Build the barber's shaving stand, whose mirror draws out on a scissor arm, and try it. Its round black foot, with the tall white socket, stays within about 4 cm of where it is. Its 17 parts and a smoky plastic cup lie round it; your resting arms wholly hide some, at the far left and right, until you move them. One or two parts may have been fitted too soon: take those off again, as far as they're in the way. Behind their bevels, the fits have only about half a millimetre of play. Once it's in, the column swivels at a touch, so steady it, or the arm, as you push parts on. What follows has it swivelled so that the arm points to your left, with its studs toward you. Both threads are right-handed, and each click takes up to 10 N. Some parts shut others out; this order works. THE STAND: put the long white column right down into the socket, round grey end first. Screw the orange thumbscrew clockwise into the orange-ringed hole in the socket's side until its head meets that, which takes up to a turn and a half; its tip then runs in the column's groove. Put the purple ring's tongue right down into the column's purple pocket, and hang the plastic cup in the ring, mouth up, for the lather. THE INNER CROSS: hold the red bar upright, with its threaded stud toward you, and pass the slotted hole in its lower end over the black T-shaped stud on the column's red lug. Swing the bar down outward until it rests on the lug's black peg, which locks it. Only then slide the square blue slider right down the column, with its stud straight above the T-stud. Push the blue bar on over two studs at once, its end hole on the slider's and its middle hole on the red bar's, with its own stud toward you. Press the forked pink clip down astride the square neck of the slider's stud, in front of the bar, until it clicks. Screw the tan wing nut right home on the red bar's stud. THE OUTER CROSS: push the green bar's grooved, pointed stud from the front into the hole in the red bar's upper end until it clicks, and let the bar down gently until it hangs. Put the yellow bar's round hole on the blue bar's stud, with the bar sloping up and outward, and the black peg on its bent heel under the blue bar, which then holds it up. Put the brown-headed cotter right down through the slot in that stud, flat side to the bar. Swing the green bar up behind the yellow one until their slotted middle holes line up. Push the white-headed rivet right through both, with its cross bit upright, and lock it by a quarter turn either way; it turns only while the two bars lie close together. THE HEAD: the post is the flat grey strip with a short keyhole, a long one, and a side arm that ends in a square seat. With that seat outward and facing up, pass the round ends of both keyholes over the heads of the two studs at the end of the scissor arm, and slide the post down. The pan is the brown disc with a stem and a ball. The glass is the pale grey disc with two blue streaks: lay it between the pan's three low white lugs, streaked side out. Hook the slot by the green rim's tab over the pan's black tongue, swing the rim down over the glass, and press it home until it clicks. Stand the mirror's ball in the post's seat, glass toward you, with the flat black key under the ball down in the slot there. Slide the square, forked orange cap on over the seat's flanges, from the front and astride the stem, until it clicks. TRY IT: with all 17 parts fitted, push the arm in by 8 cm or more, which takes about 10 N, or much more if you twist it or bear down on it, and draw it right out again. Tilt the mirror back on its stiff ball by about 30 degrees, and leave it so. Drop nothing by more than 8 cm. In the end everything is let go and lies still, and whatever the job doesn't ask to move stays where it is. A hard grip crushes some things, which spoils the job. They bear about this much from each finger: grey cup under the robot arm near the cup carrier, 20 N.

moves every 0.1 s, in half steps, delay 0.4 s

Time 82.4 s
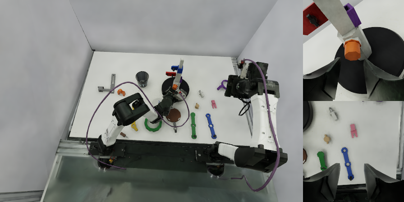C562 R600670357507583556599500489045 L533708388543504590580545460042

R473502491498494500540 L451514511467494528500
R449504485494488498540 L447534517462494534500
R423512478490482499538 L447534521464494530500
R412518473488482497511 L455522517465498524500
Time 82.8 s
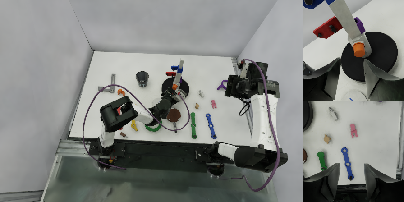C562 R600670357507583556599500489045 L530694380543504590581541459042

R414522469486486497507 L461514510467500520500
R446520473488494497500 L476516505475502515500
R451526475486496497500 L472514506475500513500
R447532481486494497500 L468514504475500511500
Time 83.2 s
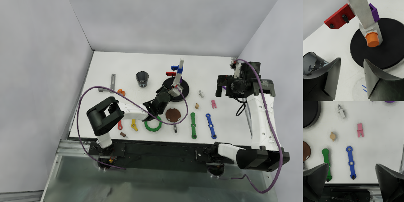C562 R592670357502584555600499499090 L521694382537521590579544457042

R431540482484490495500 L458510506473498514500
R445538485484492495500 L468500508478498509500
R449542491484494495500 L466498502478498507500
R450542495486494493500 L462502496474498507500
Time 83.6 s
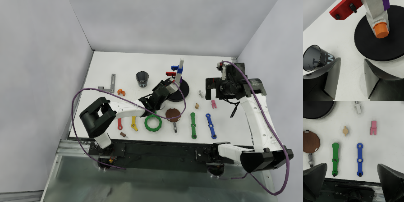C562 R580672355497585552600498508093 L516695383535534587576544453042

R434548496484490493500 L450504495468496510500
R446540497488492495500 L462500498476496507500
R448542503490494495500 L460498494474496505500
R447540511492494494500 L453506485470496506500
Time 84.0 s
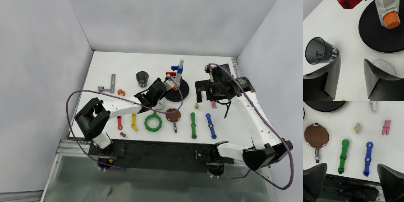C562 R570675354494588547599498517093 L509695383532544584576541450042

R431546514492488494500 L441506483466494508500
R445540511492490496500 L455500488474494505500
R447536517494492496500 L455498482472494506500
R443532521496492498500 L451502475468494506500
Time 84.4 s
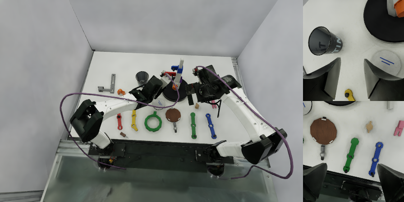C562 R560681353492591541597497525093 L502694383528553580577538448042

R427540524494488498500 L436504469464492506500
R439528521498490500500 L449502477472492504500
R437526526500490502500 L448500467470492504500
R436524530500490504500 L450500459466492502500
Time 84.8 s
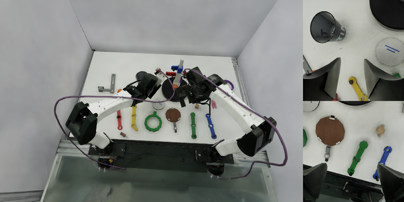C562 R551688354492594534595496532093 L494693381524563574578533447042

R422532534496486504500 L437498453462490502500
R435528526496488502500 L450496465470492502500
R437532524496488502500 L452496457468492502500
R437530526496486504500 L453500447466492502500
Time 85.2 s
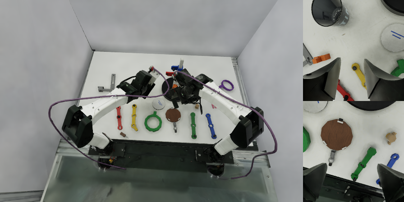C562 R543695356493595530592495539093 L485693377519572567581527448042

R424536532496482504500 L442498437460488502500
R437530526496484502500 L455498450468490502500
R439534523494484502500 L457494446468490500500
R439534525494482502500 L459496440466490500500
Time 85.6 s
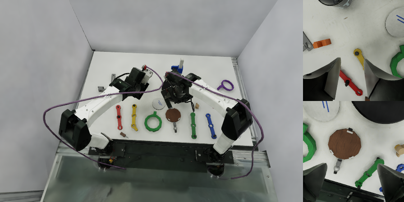C562 R535701360492596526590495543093 L477691372516580558584520449042

R432536534494482502500 L452496435462488498500
R443534523496484502500 L461494444468490500500
R453532517494484500500 L469496448470490500500
R461522512496486502500 L475498453472494500500
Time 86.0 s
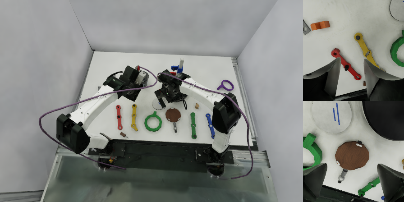C562 R526708364491597523587496549093 L470690365513586549587514453042

R461516518496488502500 L478500457474492499500
R467520514496490500500 L480498463478494499500
R472520508496490500500 L484496469480496499500
R478516503496490500500 L488496473482496497500
